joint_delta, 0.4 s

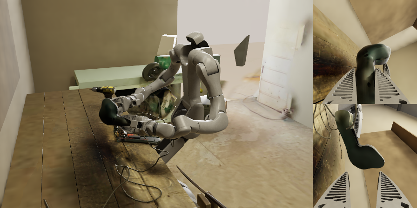R joints -94 -49 -24 -111 -45 21 -14, 251 5 223, 63 77 10, 6 -18 98, 85. L joints 97 20 -33 -111 -66 79 -38, 210 170 202, 55 -82 -13, -32 -35 88, 53. Base. Camera 422 1593 829, -25 -90 -34, -96 27 0

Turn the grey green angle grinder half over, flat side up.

R583450470509357613431501 L500565576630179495647459 B500500500
